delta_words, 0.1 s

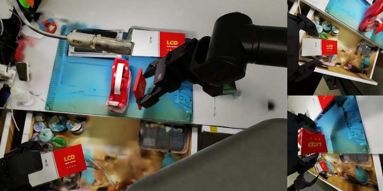R -10 815 224, -55 83 -8, -23 -23 -95, 81. L -284 876 4, 36 93 10, 28 0 -96, 92. Camera 880, 0 97 25, 100 0 0

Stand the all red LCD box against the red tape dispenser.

R left 15 down 16 away 7 tipaway 1 ccw 1 close 14 L right 0
